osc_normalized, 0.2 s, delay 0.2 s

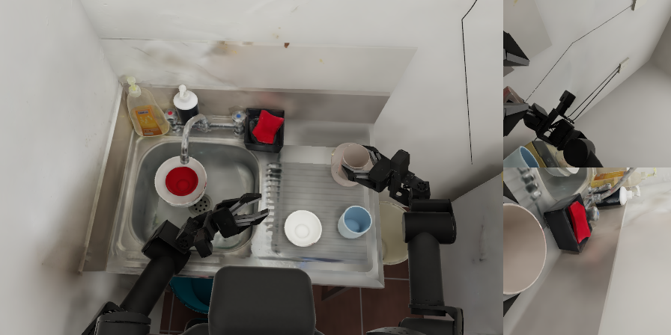R 551 -255 250, 61 74 -29, 77 -64 0, 74. L 370 3 318, 32 -88 33, -66 -46 -59, 38. Camera 43 15 1332, 39 2 -92, 6 -100 1

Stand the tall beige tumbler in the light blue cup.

[-0.039, 0.003, 0.281, 0.003, 0.006, 0.048, 0.39, 0.000, 0.000, 0.000, 0.000, 0.000, 0.000, 0.28]
